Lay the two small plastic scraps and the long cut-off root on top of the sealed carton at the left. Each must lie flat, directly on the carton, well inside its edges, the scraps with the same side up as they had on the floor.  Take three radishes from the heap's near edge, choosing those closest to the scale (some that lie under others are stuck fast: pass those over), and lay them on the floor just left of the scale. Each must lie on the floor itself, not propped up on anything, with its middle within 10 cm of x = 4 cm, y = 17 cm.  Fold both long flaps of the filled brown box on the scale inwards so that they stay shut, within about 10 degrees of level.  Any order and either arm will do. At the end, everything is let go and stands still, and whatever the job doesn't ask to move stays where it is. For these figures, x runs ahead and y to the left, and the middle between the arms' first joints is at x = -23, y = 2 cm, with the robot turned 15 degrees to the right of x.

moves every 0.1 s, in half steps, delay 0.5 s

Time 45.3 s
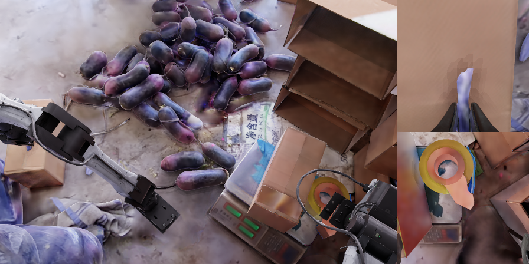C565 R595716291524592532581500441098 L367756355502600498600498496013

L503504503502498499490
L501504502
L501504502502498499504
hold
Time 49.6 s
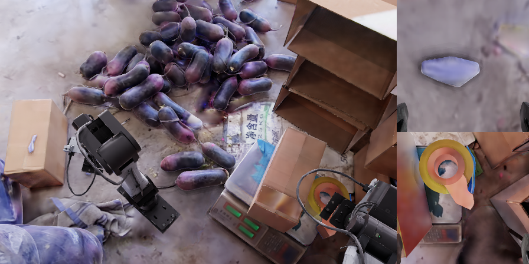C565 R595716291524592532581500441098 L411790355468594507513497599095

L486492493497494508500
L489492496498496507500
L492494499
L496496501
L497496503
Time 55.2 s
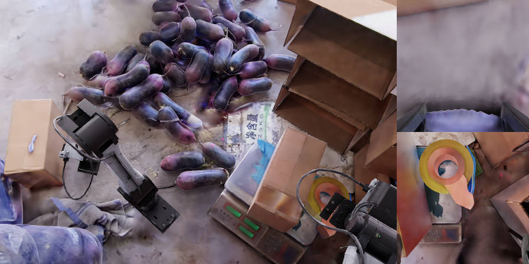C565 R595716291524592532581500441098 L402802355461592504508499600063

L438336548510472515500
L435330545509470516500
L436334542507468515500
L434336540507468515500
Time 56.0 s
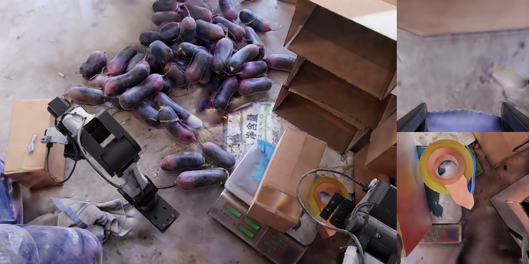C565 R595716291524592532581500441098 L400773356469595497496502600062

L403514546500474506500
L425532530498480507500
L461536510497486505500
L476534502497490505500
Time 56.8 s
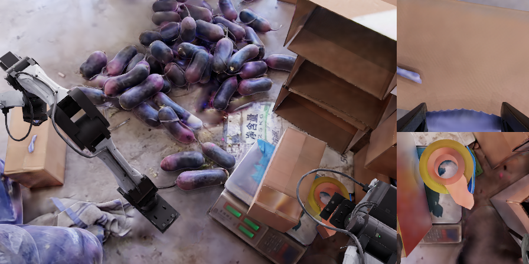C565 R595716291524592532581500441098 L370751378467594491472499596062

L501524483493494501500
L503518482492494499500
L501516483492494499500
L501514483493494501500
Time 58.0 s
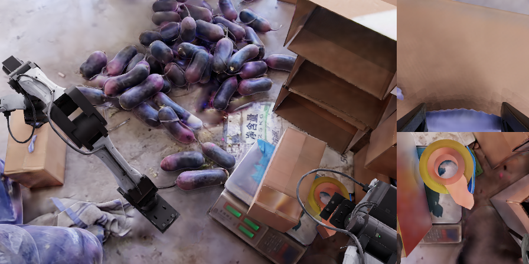C565 R595716291524592532581500441098 L367757378465593490469498595062

L501500502500502500520
L501500502500502500520
L501500502500502500511
hold
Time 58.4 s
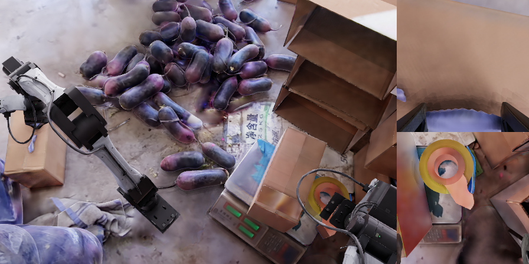C565 R595716291524592532581500441098 L367757378465593489468499595062

hold
hold
L503478503
L507458505
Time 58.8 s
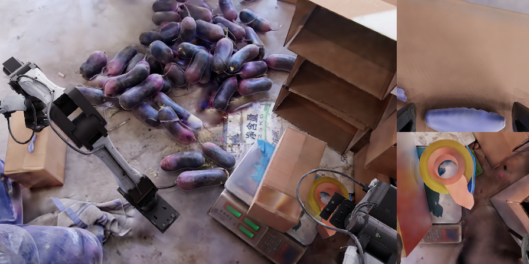C565 R595716291524592532581500441098 L367758377465593489468499595081

L516444510501514502500
L517434520504528505500
L527440522504560502495
L541446526504588499495
L550462528502610496494
L556476529498622491500
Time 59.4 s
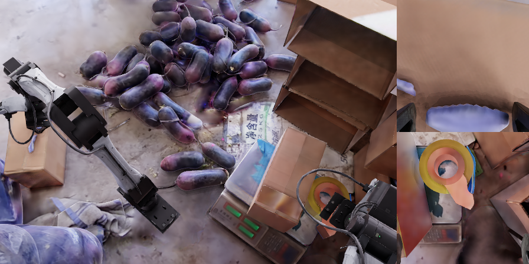C565 R595716291524592532581500441098 L369757376468594486468503595081

L559482529497628490494
L557482530497630490495
L554482533501630492494
L552484530503630492500
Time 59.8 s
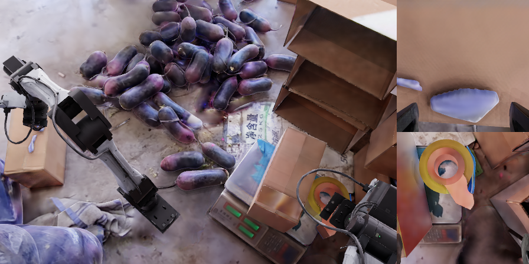C565 R595716291524592532581500441098 L372753376465594495493503600076

L552488527505628493493
L556492526503628495495
L563502528504628499491
L566512528504628502493
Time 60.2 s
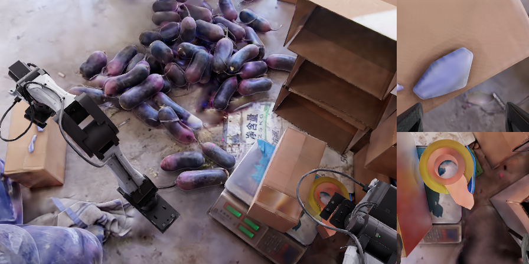C565 R595716291524592532581500441098 L379754378472596507544506590070

L569522528503630503490
L564522532505630506493
L565528534505632506491
L566536531504630505494
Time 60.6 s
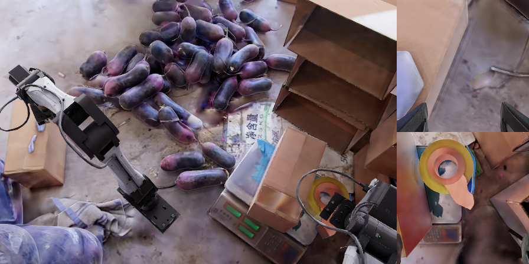C565 R595716291524592532581500441098 L386756380488598516591504542060

L566542531503630503490
L566548528500630500493
L563552528500620500492
L559556526502612499495
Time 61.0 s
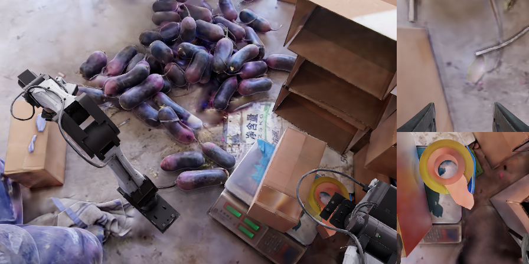C565 R595716291524592532581500441098 L394762380499599516598504483048

L552570524504578499500
L542582522505546496500
L534568513503524495500
L528548511500512494500
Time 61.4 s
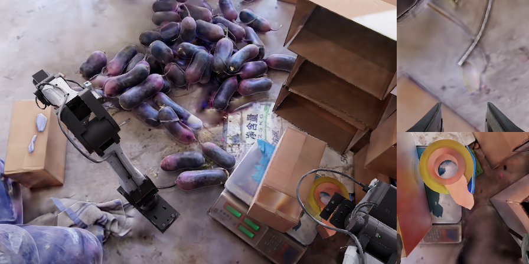C565 R595716291524592532581500441098 L402769383506599511570503429036

L520522512503508495500
L516508513503506495500
L513502510503504495500
L513502510503504495500
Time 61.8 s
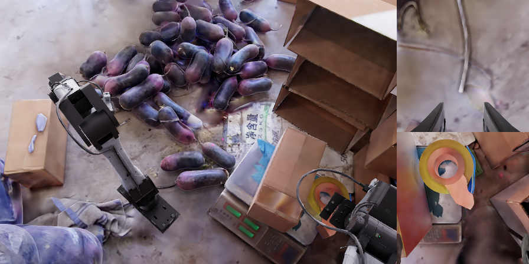C565 R595716291524592532581500441098 L408781386508599508539504408033

L513502510503504495500
L513502510503504495500
L512500511503504495500
L511498509505502496500
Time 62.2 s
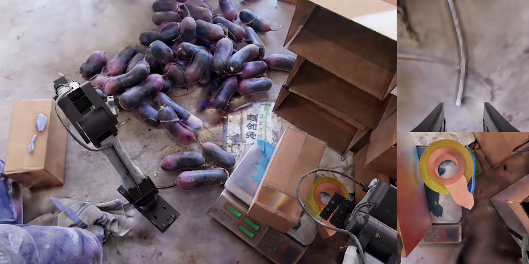C565 R595716291524592532581500441098 L409785386509599507537503407033

L506498508
L504498505
L501498504
hold
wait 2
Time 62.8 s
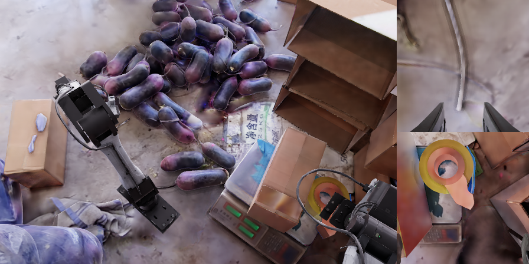C565 R595716291524592532581500441098 L410786387511599507536503407033

hold
L504518499499498493500
L510540499497496484500
L514560498496492477500
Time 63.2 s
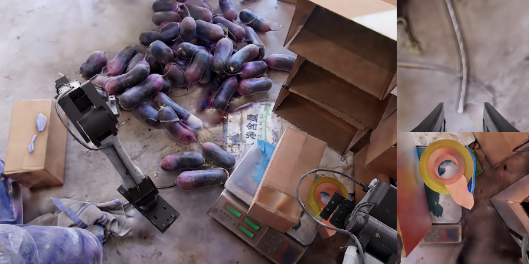C565 R595716291524592532581500441098 L411786388512599508535504407033

L513568502496490474500
L508554512500492484500
L500546516505492493500
L493530516504494499500
L498524510500494497500
L498520507497494497500
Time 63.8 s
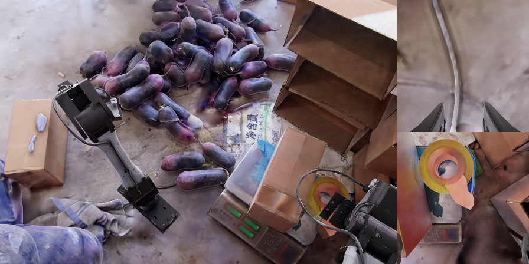C565 R595716291524592532581500441098 L414793387520598505536498407033

L491514511
L489508512
L491508511
L492508506
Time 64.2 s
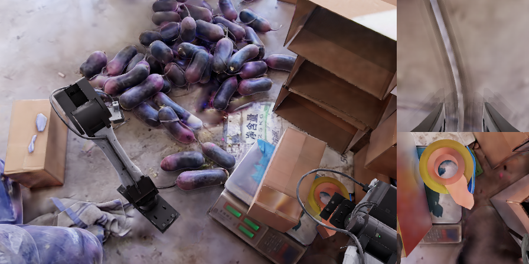C565 R595716291524592532581500441098 L415800389523597507537498407033

L492508506
L492508506
L492508506
L493508504
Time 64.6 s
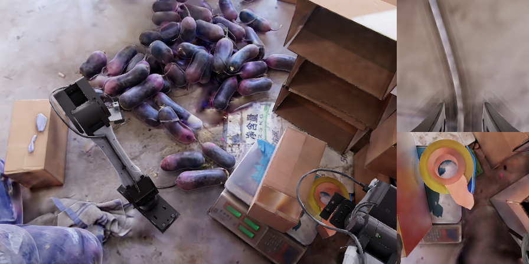C565 R595716291524592532581500441098 L415802389525597507538497407033

L494506500
L496508498
L497508497
L497506497
L497506497
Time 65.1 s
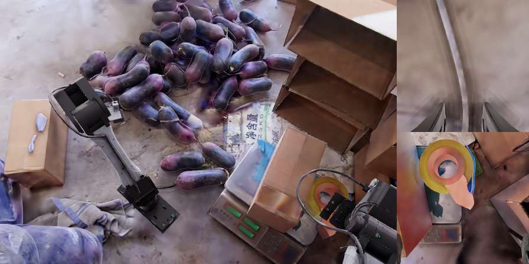C565 R595716291524592532581500441098 L415802390525597508538497408032

L497506497498500501467
L497504497498500501467
L501504489494500500490
L501504489494500500495
L495484488496500501495
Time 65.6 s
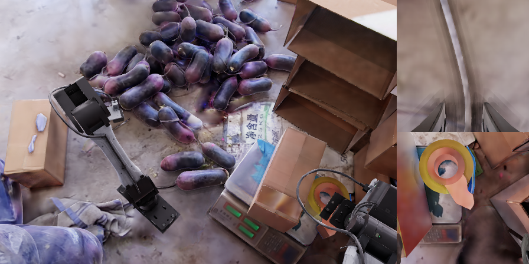C565 R595716291524592532581500441098 L415802390525597508539498408032

L490464488496500501495
L476436484498488501495
L457410492504478507495
L433368492506458510495
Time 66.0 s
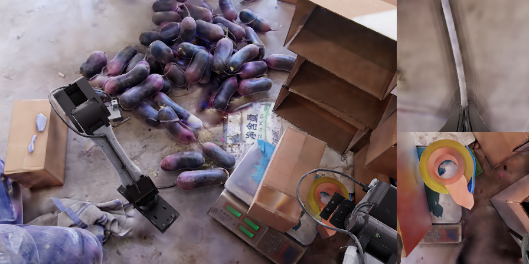C565 R595716291524592532581500441098 L414802391524597509539499408005

L417334495509444513495
L410320493510434515495
L413320487509428513495
L415326480508426512495
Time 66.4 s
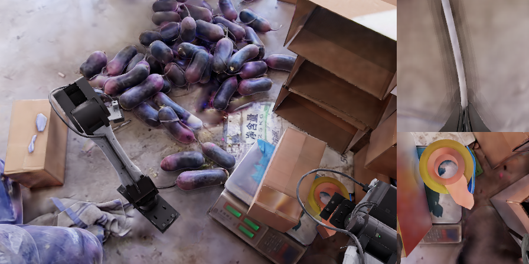C565 R595716291524592532581500441098 L416801387529596504541492409005

L414330476506424510495
L396348465506424510495
L382364454506424510495
L366402441505424512495
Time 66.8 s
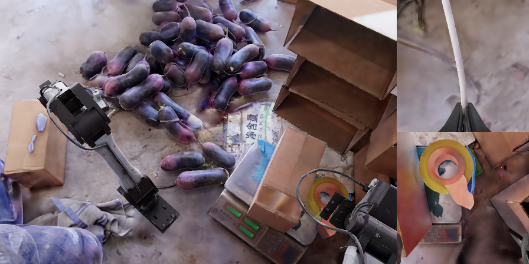C565 R595716291524592532581500441098 L406780384525596511564492423005

L359438433502426509495
L368480431498432501495
L377498429496436498495
L408510444497454500495
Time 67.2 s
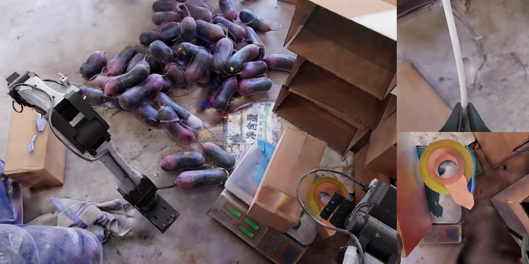C565 R595716291524592532581500441098 L394760380519597517585493448005

L432518458498470504495
L465522475498486504495
L479522484498492504495
L493518485
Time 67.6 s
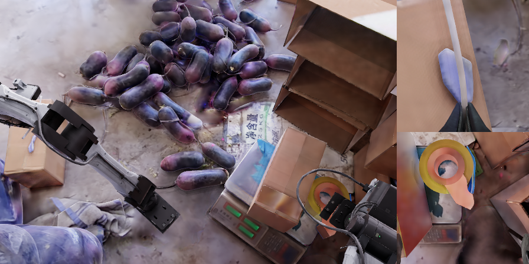C565 R595716291524592532581500441098 L369749370506597525599497489005

L500520482
L503518482
L503514482
L503508482
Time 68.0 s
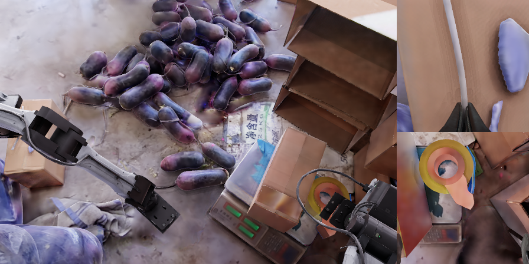C565 R595716291524592532581500441098 L359754365502597525600497504005

L500502482
L499498483
L499498483
L499496483
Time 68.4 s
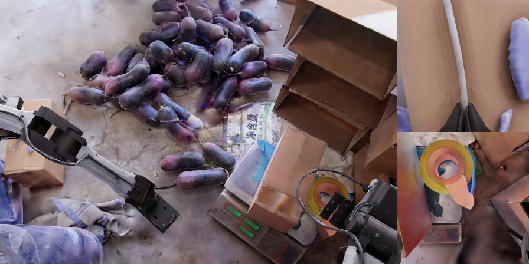C565 R595716291524592532581500441098 L358757365502597526600497505005

L499496483
L500496484
L502496490
L502494493
L502496493
L502496493
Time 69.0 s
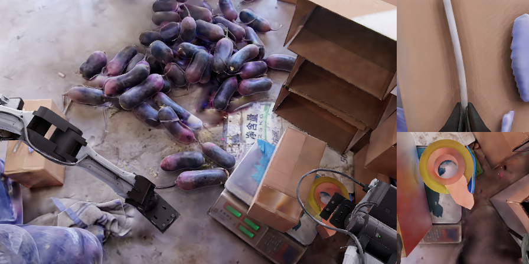C565 R595716291524592532581500441098 L358758365502597525600497505005

L502496493
L503496495
L502496496
L500496497
L499494498
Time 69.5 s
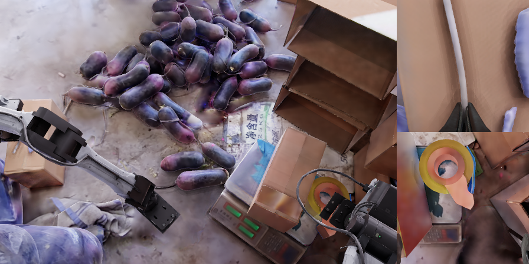C565 R595716291524592532581500441098 L358758364502597525600497506005

L499494498
L497494500
L497494500
L498496501
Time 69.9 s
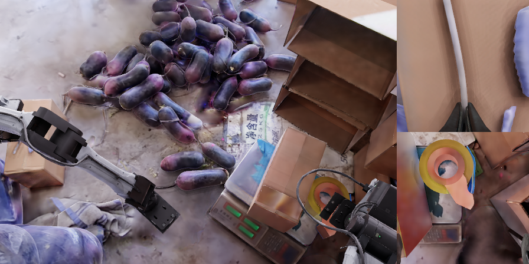C565 R595716291524592532581500441098 L358759364502597525600497506005

L498494504
L498496504
L498496504
L498494504
L500496503
L497496503501502502519
L498496501501502502519
L497496503501502502514
L495496504
L495496504
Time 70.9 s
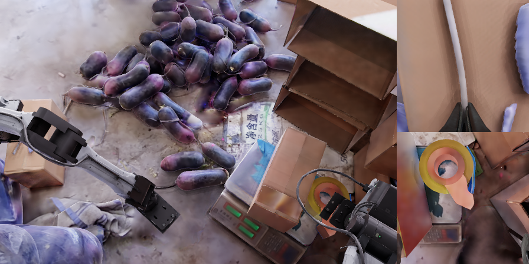C565 R595716291524592532581500441098 L358759363502597524600497506005

L495496504
L496476501
L496456498
L502450506501484502506
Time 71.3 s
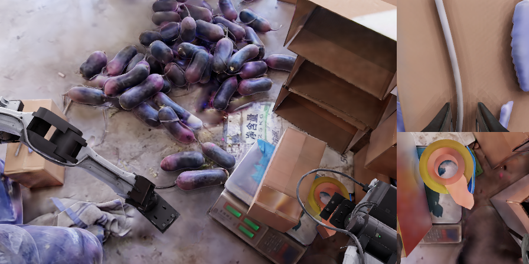C565 R595716291524592532581500441098 L359758363503597524600496507023

L509460513500466500506
L523476520499434496514
L529488522496408493512
L539500530497392487517
L540508529496382483511
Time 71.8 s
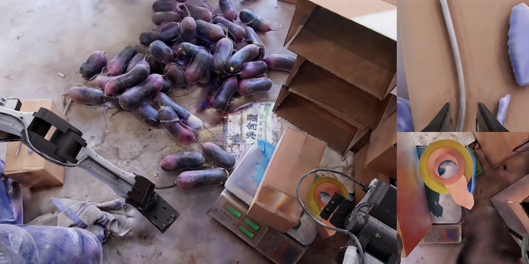C565 R595716291524592532581500441098 L358755362501597524600497507024

L536512524496374483516
L534512521495372485511
L531510521495370488516
L531506518494370490512
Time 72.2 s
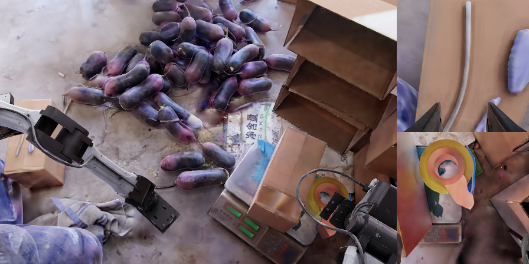C565 R595716291524592532581500441098 L359749364492597523593499537042

L531506518492370491517
L525504520492370494512
L516518525495388497510
L514544525493406495505
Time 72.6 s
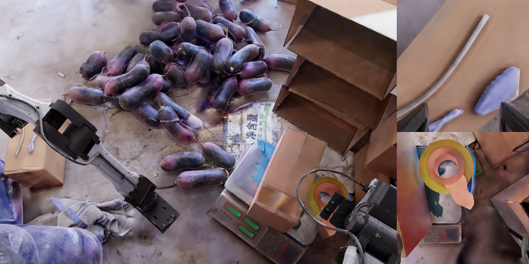C565 R595716291524592532581500441098 L365750369488598515558495581063

L510562515492438494500
L503564510492464494500
L500554506493482495500
L504554499492490494500
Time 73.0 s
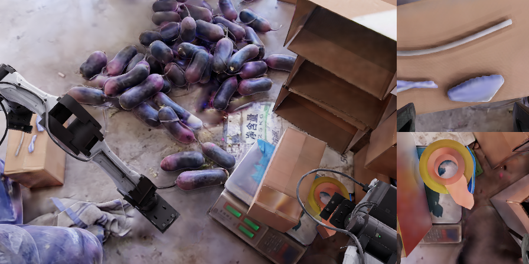C565 R595716291524592532581500441098 L370747372487599505508496600082

L509552498489494491500
L512550495489496491500
L510544497489498491500
L510542497489498491500
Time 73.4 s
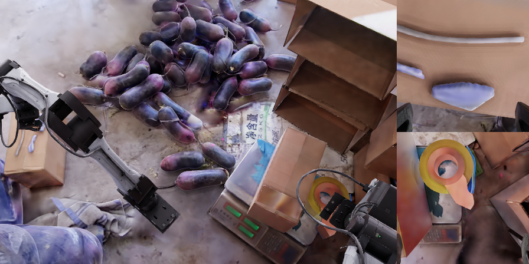C565 R595716291524592532581500441098 L370750376485599501472495596087

L510542497489500491500
L510542497491500492500
L510534497492500494500
L510520499495500497500
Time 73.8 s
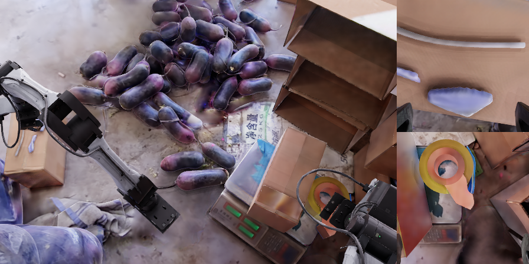C565 R595716291524592532581500441098 L370752376485599501469494595087

L504508502
L501504502
hold
hold
